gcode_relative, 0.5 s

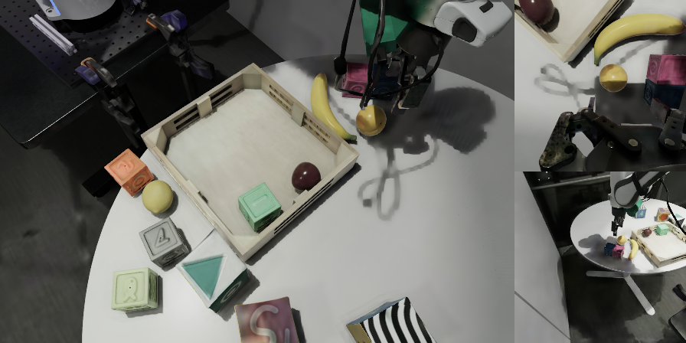R 684 202 99, 4 -2 -100, -60 80 -4, 87. Camera 764 -264 571, -30 34 -89, 75 66 0

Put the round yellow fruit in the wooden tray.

G91 G1 X3.0 Y-9.9 Z-10.8 A-0.1 B0.1 C0.0 S87.0
